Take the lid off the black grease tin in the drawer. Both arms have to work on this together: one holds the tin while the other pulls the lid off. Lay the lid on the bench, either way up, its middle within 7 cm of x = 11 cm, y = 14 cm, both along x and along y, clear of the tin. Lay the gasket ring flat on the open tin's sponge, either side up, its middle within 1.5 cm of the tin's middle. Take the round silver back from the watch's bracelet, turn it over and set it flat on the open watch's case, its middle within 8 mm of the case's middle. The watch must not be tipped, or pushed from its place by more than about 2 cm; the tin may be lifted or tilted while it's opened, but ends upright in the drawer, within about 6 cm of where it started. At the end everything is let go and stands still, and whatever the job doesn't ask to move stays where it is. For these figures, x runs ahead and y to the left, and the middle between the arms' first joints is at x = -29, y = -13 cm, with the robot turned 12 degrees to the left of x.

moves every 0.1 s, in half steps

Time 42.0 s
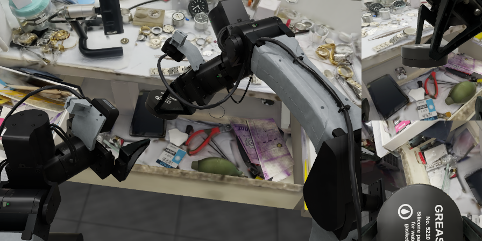C556 R493644352422562497533546582070 L477642336565529570573501432097

R492494512499498508490
R493500509
R495502507
R497500505
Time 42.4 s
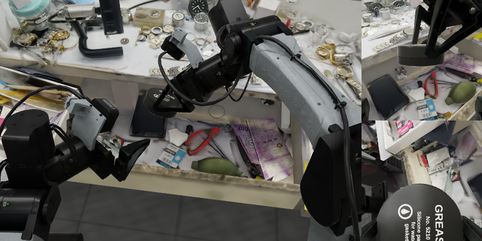C556 R492644353420560495532549581070 L477642336565529570573501432097

R499496504
hold
hold
hold
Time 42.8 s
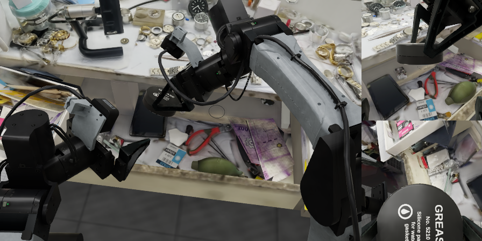C556 R492644354420559496531548582070 L477642336565529570573501432097

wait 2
L515504516
L527508530
L548516555
L558518578
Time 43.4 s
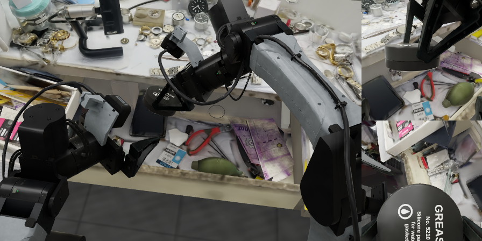C556 R492643354420559496531548582070 L483646340568532566570499429097

L552510581506490497500
L541496576510488496500
L524478557515488493500
L515472540515490493500
